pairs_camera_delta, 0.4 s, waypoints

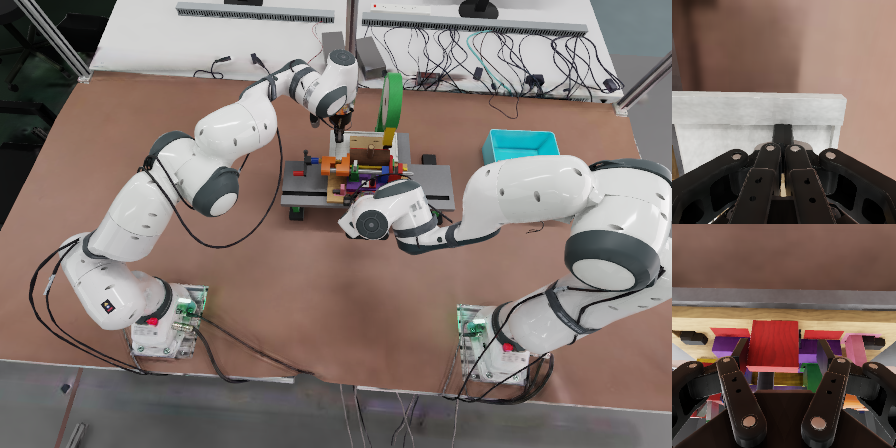R 96 -89 1069, 5 -27 96, -100 -3 4, 64. L 11 -301 1194, -2 37 93, 1 -93 37, 1. Camera 1113, 1 -41 -91

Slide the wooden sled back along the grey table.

R: position x=-48 y=+2 z=+3 rotation rx=-1.5 ry=-2.0 rz=+0.0 grip=-1 | L: position x=-49 y=+8 z=-1 rotation rx=-1.9 ry=-1.0 rz=+2.0 grip=-1
